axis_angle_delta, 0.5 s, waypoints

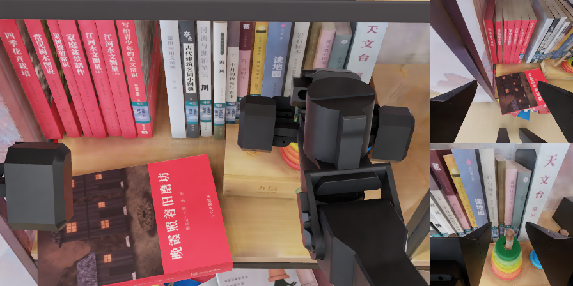R 531 -147 150, 93 -8 -35, -8 -100 0, 49. L 359 176 269, 75 0 -66, -1 -100 -2, 86. Camera 105 -26 650, 58 1 -81, 1 -100 0

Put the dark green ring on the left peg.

right position: 0.0 0.3 -3.4; rotation: 0.00 0.01 -1.00 0.3; gripper: 4.8
left position: 0.0 0.0 0.0
